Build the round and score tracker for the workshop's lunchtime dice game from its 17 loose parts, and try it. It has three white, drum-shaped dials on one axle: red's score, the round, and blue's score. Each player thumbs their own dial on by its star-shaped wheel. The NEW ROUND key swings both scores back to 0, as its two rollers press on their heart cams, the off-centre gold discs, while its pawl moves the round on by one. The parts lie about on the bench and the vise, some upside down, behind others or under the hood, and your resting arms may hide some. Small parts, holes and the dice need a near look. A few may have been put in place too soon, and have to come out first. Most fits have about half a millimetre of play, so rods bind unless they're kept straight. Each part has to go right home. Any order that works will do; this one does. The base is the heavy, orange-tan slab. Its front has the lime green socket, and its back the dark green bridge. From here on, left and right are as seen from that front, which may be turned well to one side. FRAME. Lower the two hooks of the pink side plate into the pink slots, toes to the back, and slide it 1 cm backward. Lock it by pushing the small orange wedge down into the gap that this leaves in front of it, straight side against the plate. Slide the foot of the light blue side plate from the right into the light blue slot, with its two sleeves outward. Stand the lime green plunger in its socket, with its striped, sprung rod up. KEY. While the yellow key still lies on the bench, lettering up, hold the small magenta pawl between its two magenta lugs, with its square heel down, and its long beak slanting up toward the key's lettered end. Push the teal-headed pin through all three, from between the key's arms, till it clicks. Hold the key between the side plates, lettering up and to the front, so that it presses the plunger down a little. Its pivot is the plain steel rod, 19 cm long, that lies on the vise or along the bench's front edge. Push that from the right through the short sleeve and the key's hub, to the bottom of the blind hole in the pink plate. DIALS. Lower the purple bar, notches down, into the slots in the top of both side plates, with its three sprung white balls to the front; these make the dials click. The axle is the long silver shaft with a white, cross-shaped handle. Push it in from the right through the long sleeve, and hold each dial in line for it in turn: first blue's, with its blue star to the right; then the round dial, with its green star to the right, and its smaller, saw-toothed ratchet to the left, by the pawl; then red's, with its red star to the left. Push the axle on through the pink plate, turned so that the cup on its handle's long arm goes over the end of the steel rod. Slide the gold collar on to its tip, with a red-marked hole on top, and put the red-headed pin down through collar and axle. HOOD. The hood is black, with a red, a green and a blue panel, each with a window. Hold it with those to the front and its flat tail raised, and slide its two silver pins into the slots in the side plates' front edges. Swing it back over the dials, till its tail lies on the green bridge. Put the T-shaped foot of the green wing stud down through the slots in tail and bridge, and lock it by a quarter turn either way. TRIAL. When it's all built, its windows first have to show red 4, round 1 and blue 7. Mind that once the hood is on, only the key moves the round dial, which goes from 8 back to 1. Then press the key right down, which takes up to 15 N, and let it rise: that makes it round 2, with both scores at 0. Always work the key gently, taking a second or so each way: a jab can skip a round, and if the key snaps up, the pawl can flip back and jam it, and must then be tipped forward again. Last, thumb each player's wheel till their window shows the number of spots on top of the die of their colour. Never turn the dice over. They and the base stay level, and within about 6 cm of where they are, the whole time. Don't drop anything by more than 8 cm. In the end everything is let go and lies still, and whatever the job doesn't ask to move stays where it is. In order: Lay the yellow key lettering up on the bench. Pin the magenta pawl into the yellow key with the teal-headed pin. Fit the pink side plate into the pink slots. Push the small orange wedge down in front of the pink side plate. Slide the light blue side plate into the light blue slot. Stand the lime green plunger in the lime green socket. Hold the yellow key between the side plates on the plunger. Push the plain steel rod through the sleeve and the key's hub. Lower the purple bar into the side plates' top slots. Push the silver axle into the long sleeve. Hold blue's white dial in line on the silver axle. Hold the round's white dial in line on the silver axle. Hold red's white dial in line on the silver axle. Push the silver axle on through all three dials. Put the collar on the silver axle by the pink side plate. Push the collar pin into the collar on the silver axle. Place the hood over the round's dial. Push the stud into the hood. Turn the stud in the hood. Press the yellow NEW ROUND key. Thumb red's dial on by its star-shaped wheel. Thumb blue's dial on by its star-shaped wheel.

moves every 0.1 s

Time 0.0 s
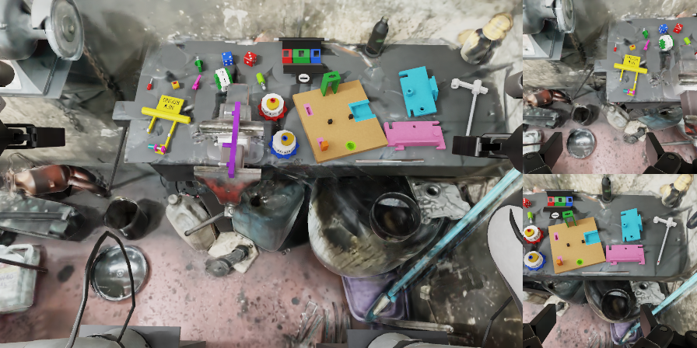C567 R589634317503587550600497499088e573591166 L410635321502587549600500497089e425589170

L504513507498501500460
L508525514496502501460
L511536522494503501460
L510529521495502501460
L512531524495503501461
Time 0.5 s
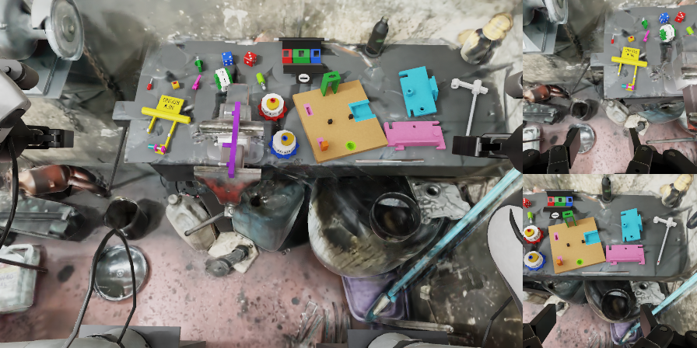C567 R589634317503587550600497499088e573591166 L412644324502590544600500494051e423583175

L512532525495503501471
L514535528494503501481
L512527522496502500491
L512529524495502500500
L513529526495502500500
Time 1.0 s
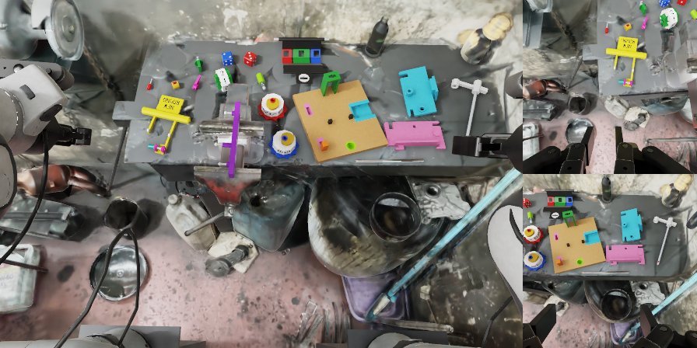C567 R589634317503587550600497499088e573591166 L415657331502593537600501491026e422574188

L515533529494502500500
L513525525496501500500
L514527527495501500500
L514529528495501500500
L516533531494501500500
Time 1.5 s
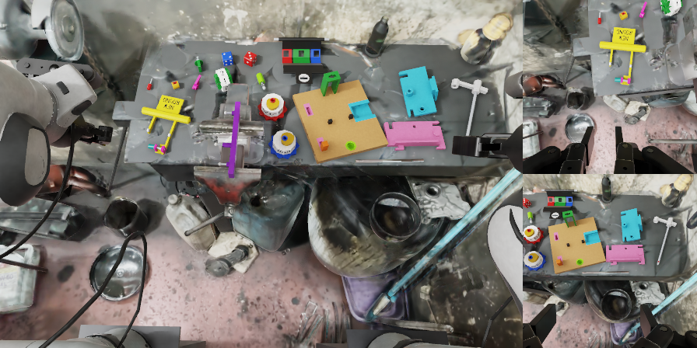C567 R589634317503587550600497499088e573591166 L418669337502595530599502487026e421567204

L514526526496501499500
L514528528495501499500
L515530529495501499500
L516534531494501499500
L515527526496501499500
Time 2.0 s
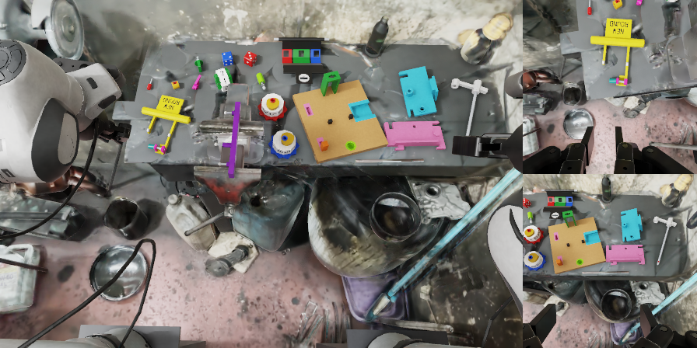C567 R589634317503587550600497499088e573591166 L422680344502597523599502484026e421563222

L515530528495501499500
L516532529495501499500
L517535532495501499500
L514527527496501499500
L515530528496501499500
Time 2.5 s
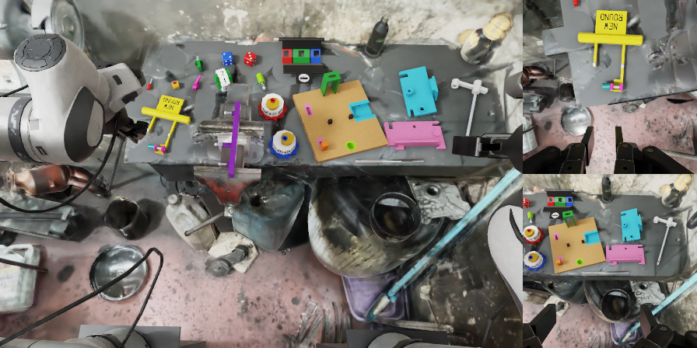C567 R589634317503587550600497499088e573591166 L426692351501599516598502481026e422563241

L515532529495501500500
L517536531495502500500
L515528526496501499500
L515531528496501499500
L515533529496501499500
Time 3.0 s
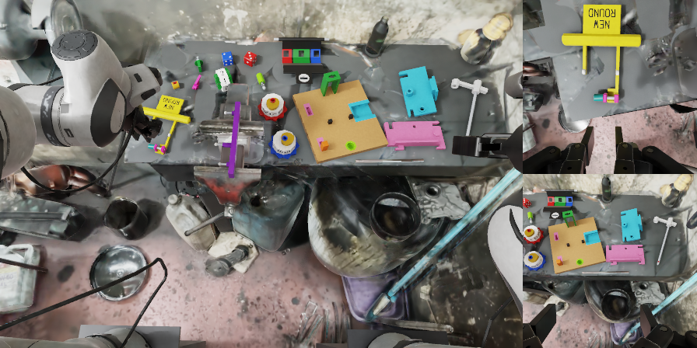C567 R589634317503587550600497499088e573591166 L429704357501600509598501478026e424567257

L515534530495501500500
L514529526496501499500
L513527524496501499500
L512522521496501499500
L511518519497501499500
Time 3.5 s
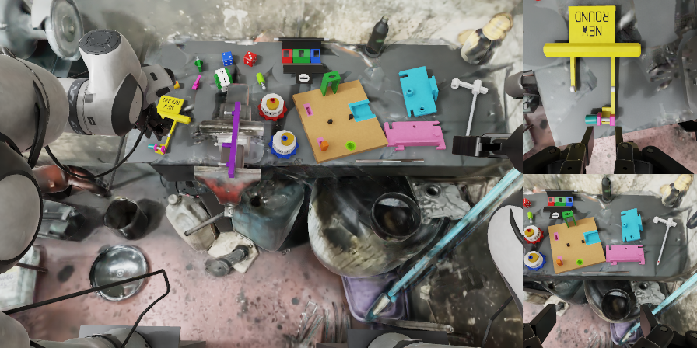C567 R589634317503587550600497499088e573591166 L432715364501600504597500476026e426573270

L511515516497501500500
L510512513497500500500
L509510510497500500500
L507508509497500500500
L506506507496500500500
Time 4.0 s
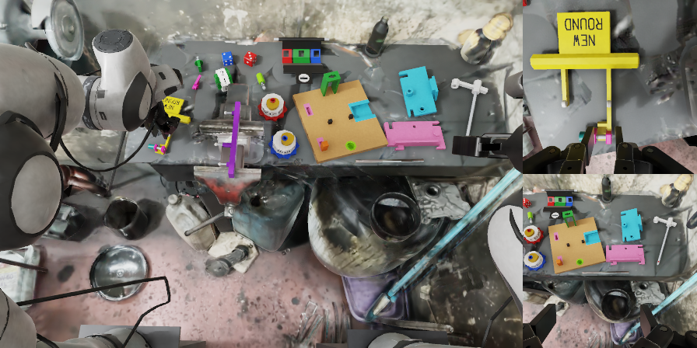C567 R589634317503587550600497499088e573591166 L434720368500600502597500475026e427577277

L506506507496500500500
L506505507497500500500
L506503505
L505501503
L504499502
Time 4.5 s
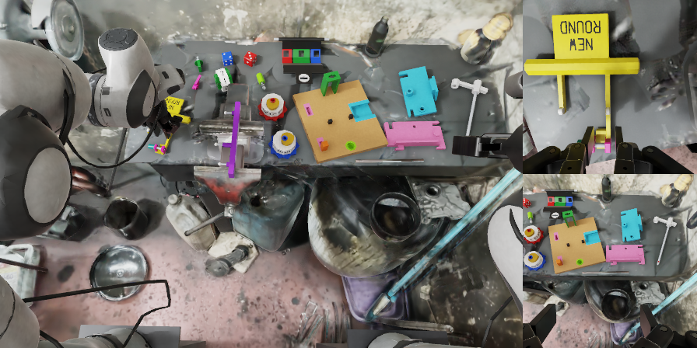C567 R589634317503587550600497499088e573591166 L435722370500600501597500474026e428579279

L504498501
L504497501
L503498500
L502499500
hold
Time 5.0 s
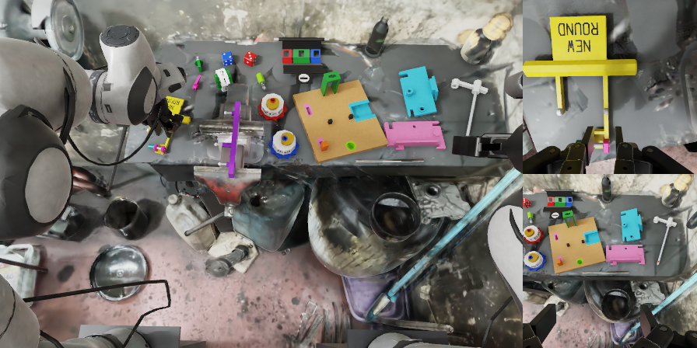C567 R589634317503587550600497499088e573591166 L436722370500600500597500474026e428579280

hold
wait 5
L501506501
L501513501
L501519501
L501521502
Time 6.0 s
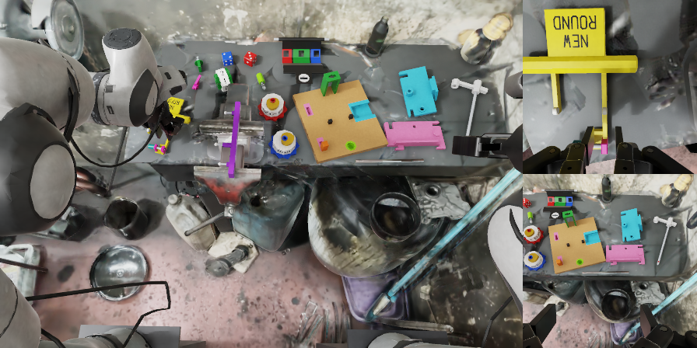C567 R589634317503587550600497499088e573591166 L436725369500600498597499475026e428580281

L501519504
L501516506
L500513507
L500510507
L500510506503500499500
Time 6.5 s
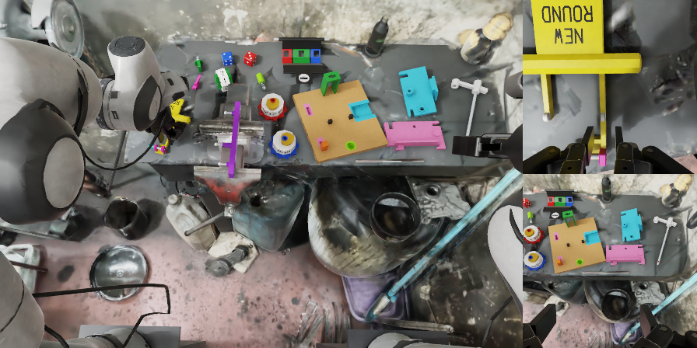C567 R589634317503587550600497499088e573591166 L436730369500600497597499475026e428583284

L500510506503500499500
L500510505503500499500
L500507505503500499500
L500505505503500499500
L500502506503500499500
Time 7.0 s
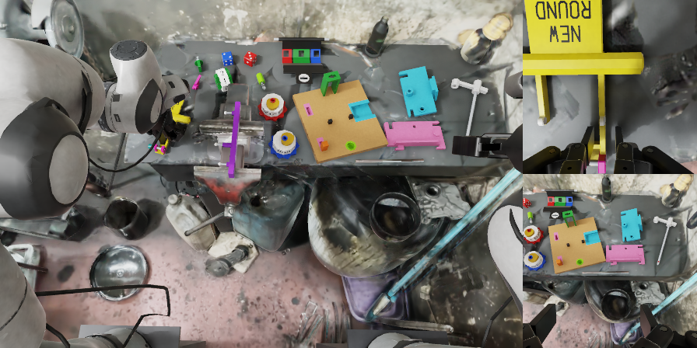C567 R589634317503587550600497499088e573591166 L436732369500600497597499475026e428584286

L500501506503500499500
L500501505503500499500
L500501505503500499500
L500502503
hold
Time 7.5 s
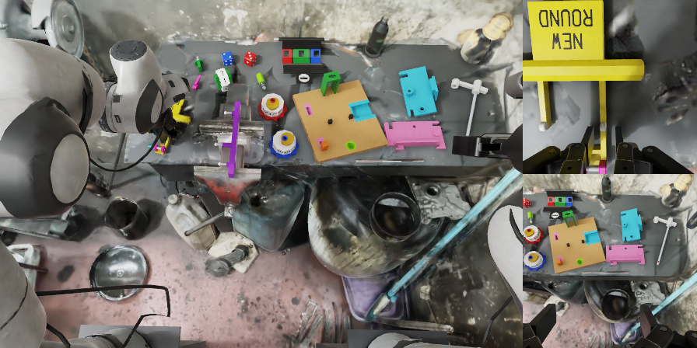C567 R589634317503587550600497499088e573591166 L436733370500600499597499475026e428584286

hold
hold
L500499498
L500499498
L500498498
L500498498
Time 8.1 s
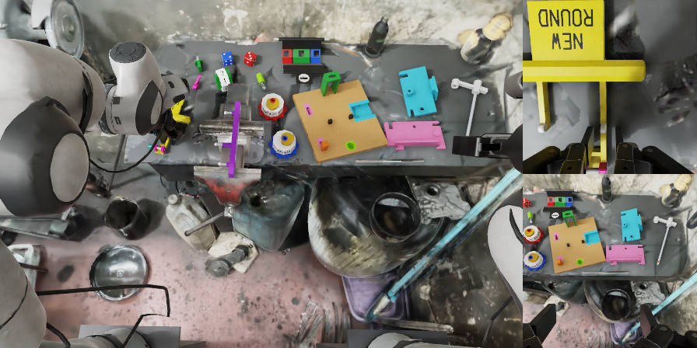C567 R589634317503587550600497499088e573591166 L436733370501600499597499475026e428585286

L500498499
L500498499
L500498499
L500498499
L500498499
L500498499
L500498499
L500498499
hold
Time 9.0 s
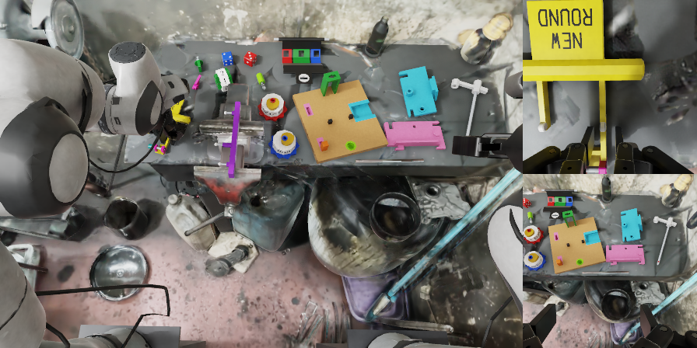C567 R589634317503587550600497499088e573591166 L436733370501600499597499475026e428584286

hold
hold
L500500500500500500474
L500500500500500500474
L500500500500500500477
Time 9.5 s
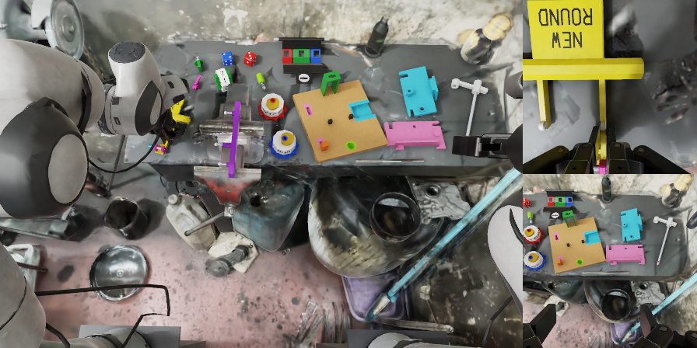C567 R589634317503587550600497499088e573591166 L436733370501600499597499475010e428584286

L500500500500500500487
L500500500500500500495
L500500500500500500495
L500500500500500500495
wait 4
L500496500
L500492500
L500485500
L500479500
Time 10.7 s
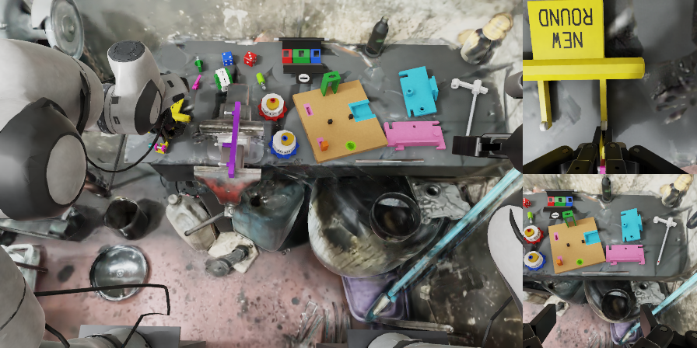C567 R589634317503587550600497499088e573591166 L436731370501600500597499475006e428583285

L500482499
L499487497
L499493496
L499496495
L499498496
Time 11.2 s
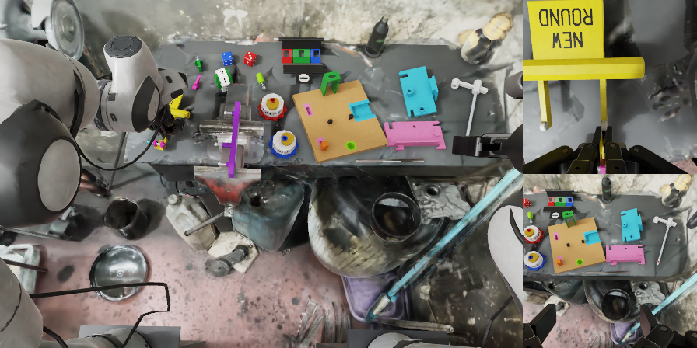C567 R589634317503587550600497499088e573591166 L436728371501600501597499475006e428582283

L499498496
L499497498
L500497500
L500498501
L500499502
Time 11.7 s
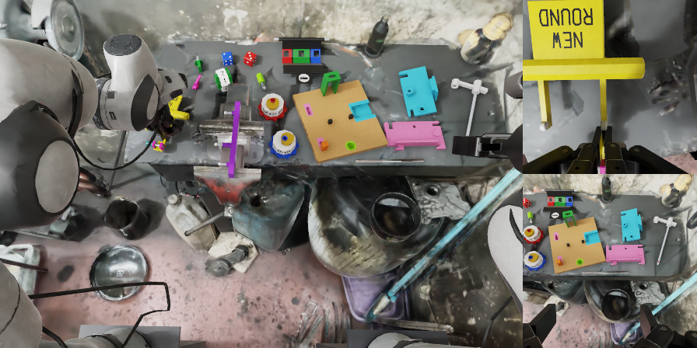C567 R589634317503587550600497499088e573591166 L436727369501600499597499475006e428581282

L500500502
L500501502
L500501502
L500501502
L500502501
L500502501
L500502501
L500502501
L500502501
L500502501
L500502501
L500502501
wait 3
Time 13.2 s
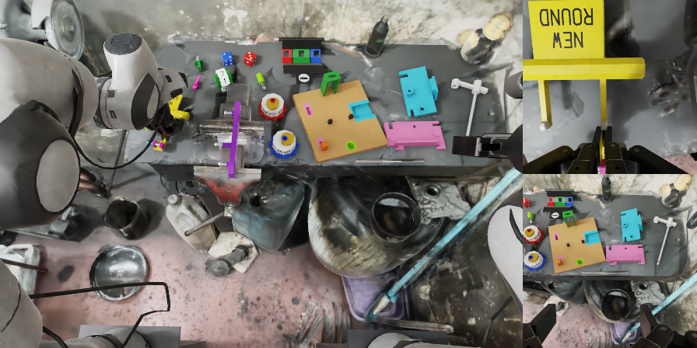C567 R589634317503587550600497499088e573591166 L436727370501600499597499475006e428581283

hold
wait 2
L500500501500494500495
L500500502500488500495
L499501503500483500495
L498501504500480501495
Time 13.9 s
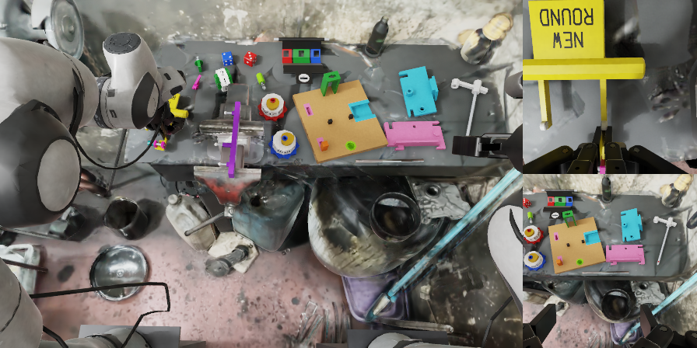C567 R589634317503587550600497499088e573591166 L436727371502600500599498484006e428582283

L497501504500479501495
L497501505500478501495
L498501505500478502495
L499501505500479502495
L499501504499479502495
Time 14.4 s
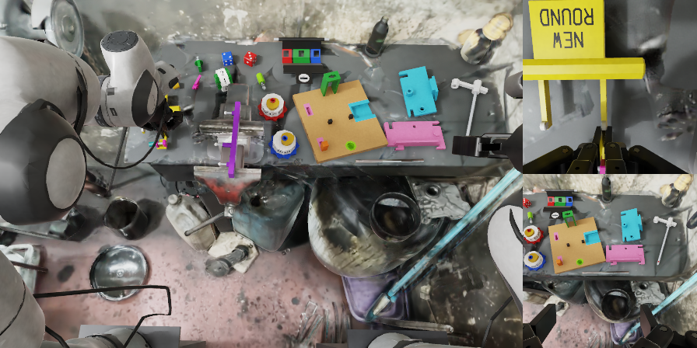C567 R589634317503587550600497499088e573591166 L435728372502600500600498509006e429583284

L499501504499479501495
L498501505500479502495
L498501505500479502495
L498501505500479502495
L499501504500479502495
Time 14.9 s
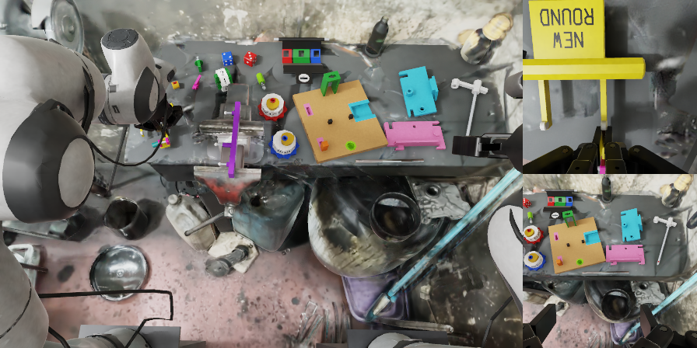C567 R589634317503587550600497499088e573591166 L435728374502600500595498532006e430584285

L498501505500480502495
L498500505500480502495
L498500505500480502495
L498500505500480502495
L498501504500480502495
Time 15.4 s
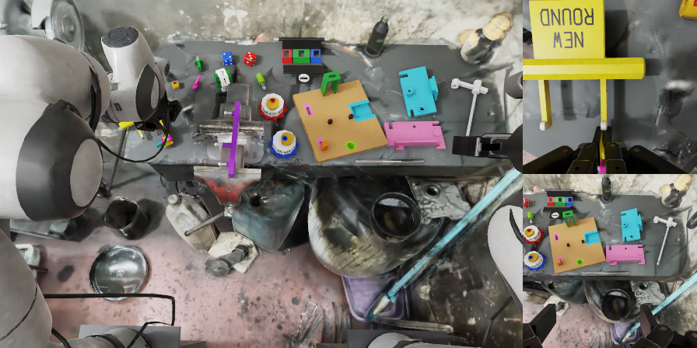C567 R589634317503587550600497499088e573591166 L434728375501600500585499553006e432584286

L498501504500480502495
L498501504500481502495
L498500505500481502495
L497500505500481501495
L497500505500481501495
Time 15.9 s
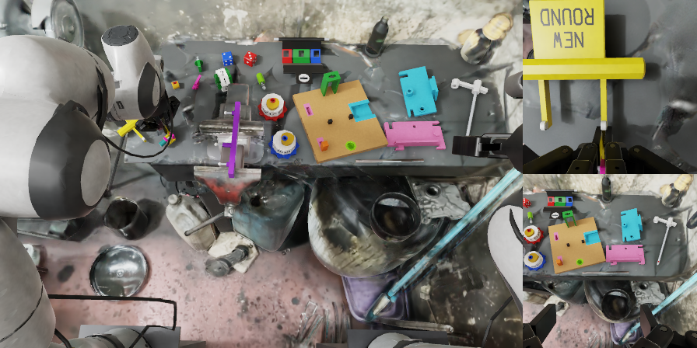C567 R589634317503587550600497499088e573591166 L434729377502600500572499570006e433585286

L497500505500481502495
L497500505500481502495
L498500505500481502495
L498500505500481502495
L497500505500482502495
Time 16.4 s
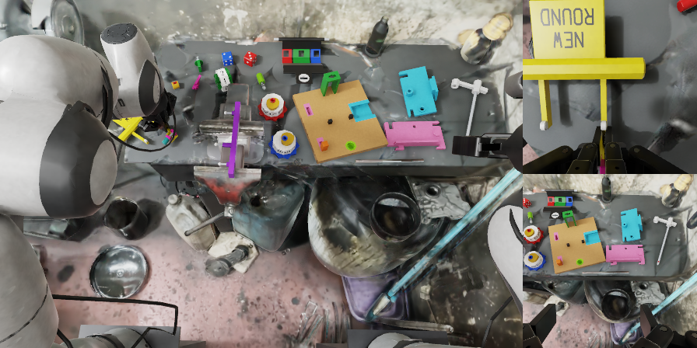C567 R589634317503587550600497499088e573591166 L433729378502600500555499583006e435586287

L497500505500482502495
L497500505500482502495
L497500505500482502495
L497500505500482502495
L497500505500482503495
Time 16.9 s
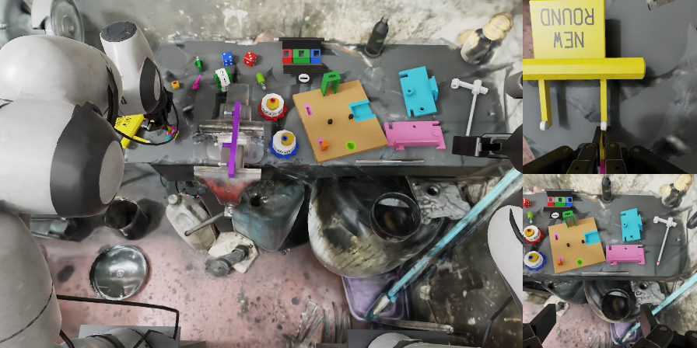C567 R589634317503587550600497499088e573591166 L433729379501600500537499593006e436587288

L497500504500487503495
L498499503500491502495
L498499502500495502495
L497499501500496502495
L497498501500497502495
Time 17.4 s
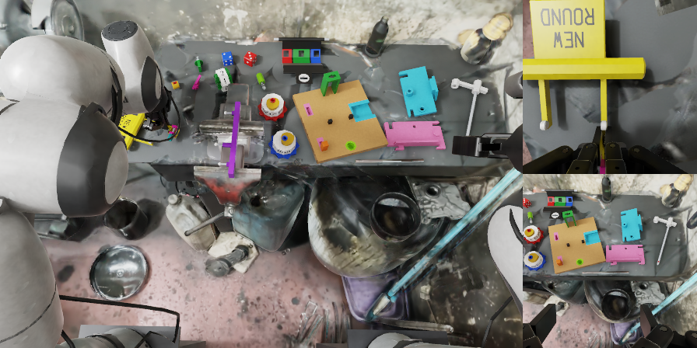C567 R589634317503587550600497499088e573591166 L432729380501600500531500595006e437588288

L498498501500497502495
L499499501
hold
hold
hold
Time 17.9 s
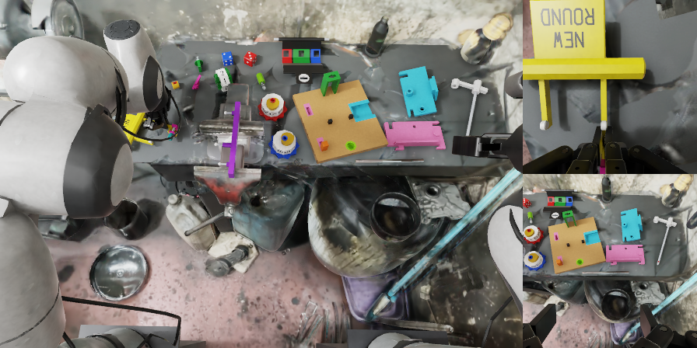C567 R589634317503587550600497499088e573591166 L432729380499600500528500596006e438588288

hold
hold
hold
L500503500
L500506500
L500509500
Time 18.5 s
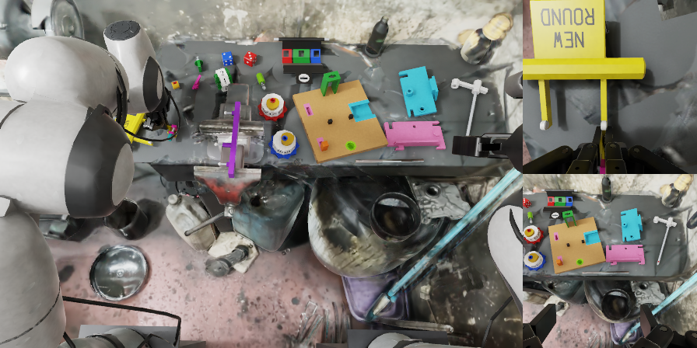C567 R589634317503587550600497499088e573591166 L432730380499600499528501596006e438589288

L500510501
L501509502
L501507503
L502506503
L502505503
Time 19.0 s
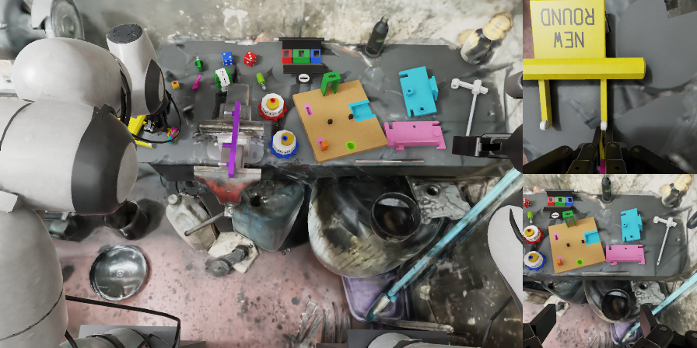C567 R589634317503587550600497499088e573591166 L431732379498600498528502596006e439590290

L502504503
L502504503
L502504503
L502504503
L502503503
L502503503
L501503502
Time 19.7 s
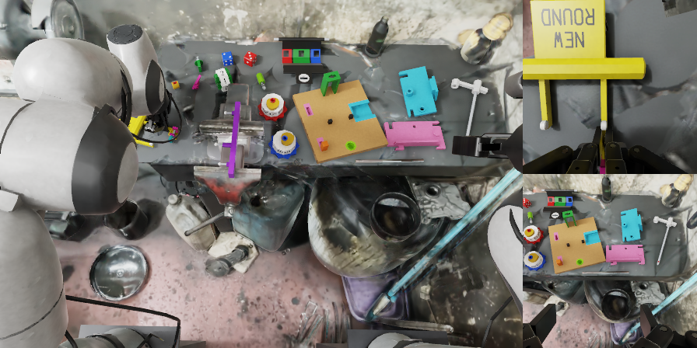C567 R589634317503587550600497499088e573591166 L432733380499600499528501596006e439590290

L500503501
L500503500
L500503499
L500503499
R499501500e501499501 L499503499
R498503501499501499500e504497503 L499503498
R495506503497501498500e508493506 L499503498
R491511506496502497500e514489510 L499503498
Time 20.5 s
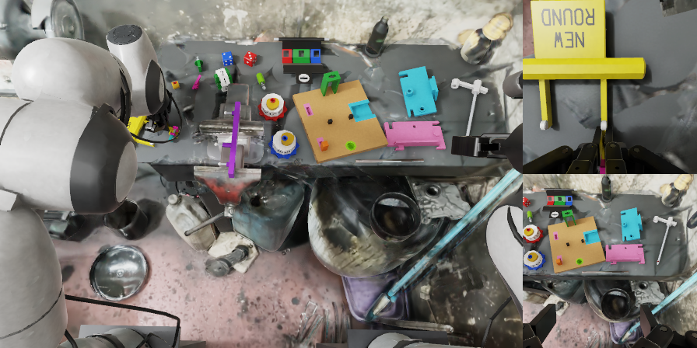C567 R589635317504587549600496499088e574590166 L432733381499600500528500596006e438590290

R486515508494503495500e520484515 L499503498
R481518511493504494500e524479521 L499503498
R477519514493505492500e527475527 L499503498
R474519516494505490500e527472532 L499503498
R471518519495505489500e527470538 L499503498
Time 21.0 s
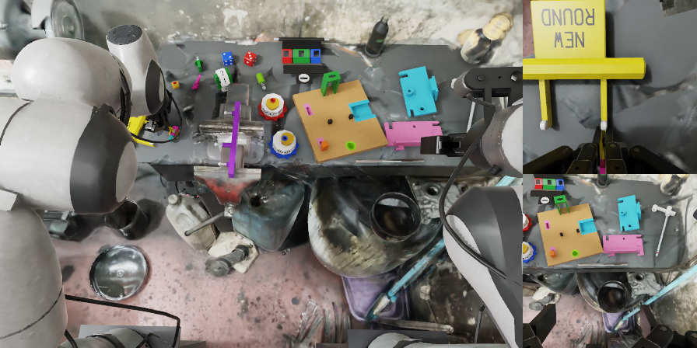C567 R582643320514590542599487496088e582584173 L432733381499600500528500596006e438590290

R467518521497504488500e525468543 L499503498
R462517523500504487500e522468548 L499503498
R457517524502503486500e519468553 L499503498
R451516525505501486500e514469556 L499503498
R445516525508500487500e508470558 L499503498
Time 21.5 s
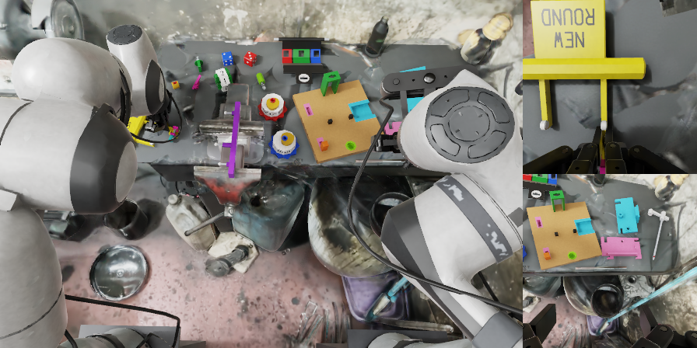C567 R567650326530586542595470493088e591575187 L432733381499600500528500596006e438590290

R439515524510498488500e502472559 L499503498
R434515521512497489500e496474559 L499503498
R430514518514495491500e491477557 L499503498
R427514515515493493500e486480554 L499503498
R426514511516492496500e481483550 L499503498
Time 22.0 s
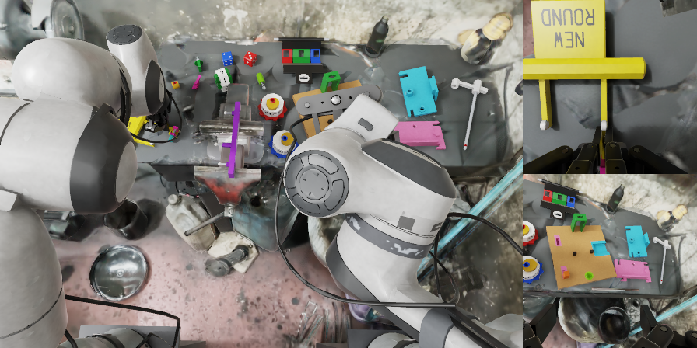C567 R543657331537573557591459493088e591567206 L432733381499600500528500596006e438590290

R425514506515491498500e478486546 L499503498
R426514502515490500500e476488541 L499503498
R429513498514490501500e475491537 L499503498
R434512496512490502500e475493531 L499503498
R441511494510491503500e476495526 L499503498
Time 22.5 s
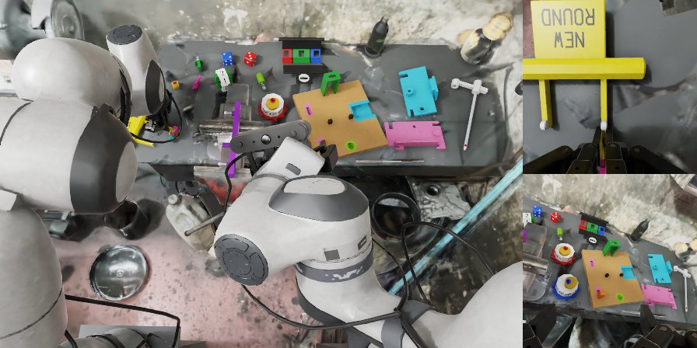C567 R518662329529561574591459499088e585563218 L432733381499600500528500596006e438590290

R451509494509492503500e479496521 L499503498
R461506496507493503500e483497516 L499503498
R473504498505495502500e488498511 L499503498
R483501500503497502500e492499507 L499503498
R490499502 L499503498
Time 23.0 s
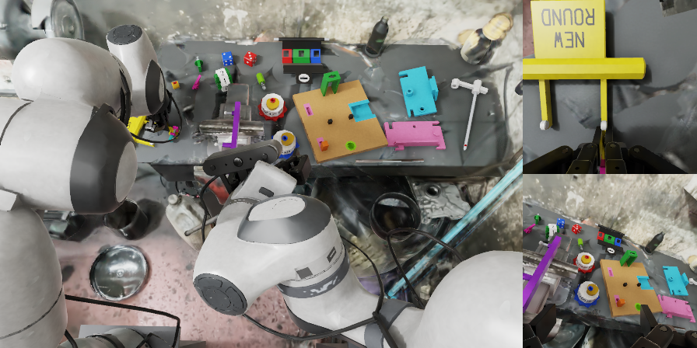C567 R507665327522557579592461502088e580562223 L432733381499600500528500596006e438590290

R493498502 L499503498
R494498502 L499503498
R494498502 L499503498
R494498502 L499503498
R495499502 L499503498
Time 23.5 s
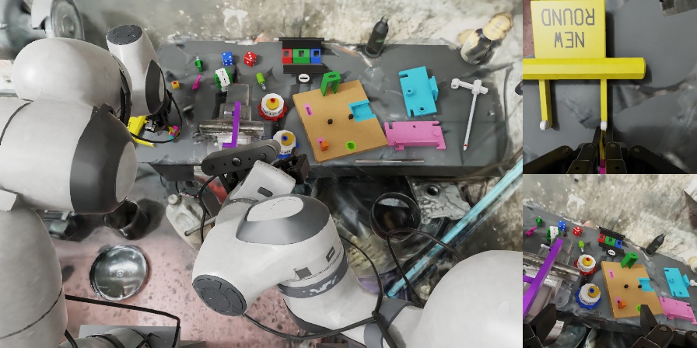C567 R506664327522556580592461502088e580562223 L432733381499600500528500596006e438590290

R496500501 L499503498
R498501501 L499503498
L499503498
L499503498
R486501504503498499460 L499503498
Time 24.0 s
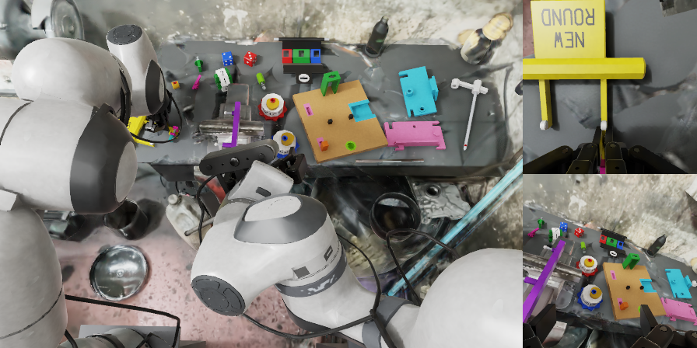C567 R505664327521556580592462503087e579562224 L432733381499600500528500596006e438590290

R471501508506495498460 L499503498
R459503511508493498460 L499503498
R464505509507494498460 L499503498
R462507509507494497468 L499503498
R460507510507494497478 L499503498
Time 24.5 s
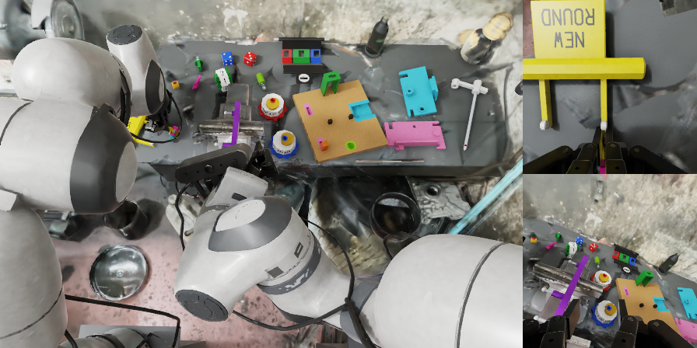C567 R492665330513549586591460509040e571562230 L432733381499600500528500596006e438590290

R456506510508493497488 L499503498
R465504509506495497500 L499503498
R465506509506495497500 L499503498
R463507509507495496500 L499503498
R458508509508494496500 L499503498
